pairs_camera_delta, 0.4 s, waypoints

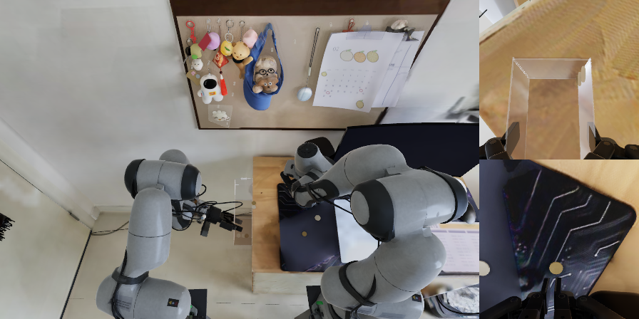R 297 143 1232, 19 50 84, -39 -75 53, 10. L 10 309 1281, 92 38 6, 0 -16 99, 81. Camera 1159, -3 -56 -83

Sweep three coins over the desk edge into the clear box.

R: position x=+3 y=+2 z=+3 rotation rx=+0.1 ry=+0.0 rz=-0.1 grip=+1 | L: position x=+0 y=+0 z=+0 rotation rx=+0.0 ry=+0.1 rz=+0.0 grip=-40
